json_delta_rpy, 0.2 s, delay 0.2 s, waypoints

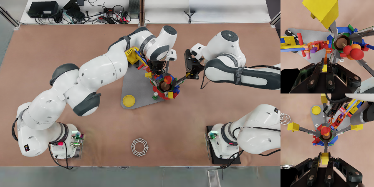R 338 -277 244, 0 18 -98, 100 -2 -1, 26. L 380 -67 184, -11 13 -99, -72 -69 -1, 11. Camera -83 20 1058, 34 0 -94, 0 -100 0

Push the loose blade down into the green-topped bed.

{"right": {"position": {"x": 5.4, "y": 1.3, "z": -1.5}, "rotation": {"roll": 0.0, "pitch": -0.3, "yaw": -0.3}, "grip": 0.00}, "left": {"position": {"x": 3.8, "y": -6.5, "z": 0.0}, "rotation": {"roll": -0.7, "pitch": 0.4, "yaw": -0.4}, "grip": 0.00}}
